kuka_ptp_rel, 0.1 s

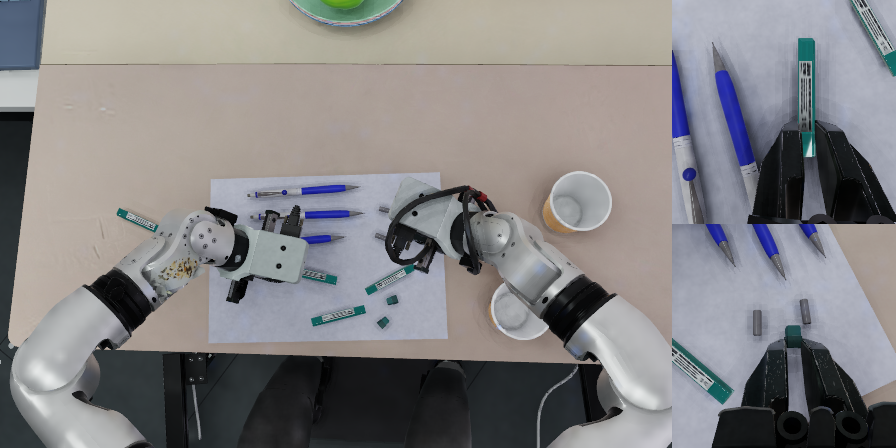R joints -70 -60 74 2 56 24 28, 315 -67 33, 23 59 -77, 93 -36 1, 9. L joints -68 62 -78 4 -33 8 -56, 255 74 14, -12 -56 -82, -98 20 0, 9. Camera 164 -25 864, 18 5 -98, 3 -100 -5

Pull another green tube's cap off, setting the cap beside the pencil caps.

R: PTP_REL {A1 0.25, A2 0.41, A3 -0.05, A4 1.06, A5 -0.11, A6 -0.51, A7 0.07}
R: GRIP(0.0)
L: GRIP(0.0)
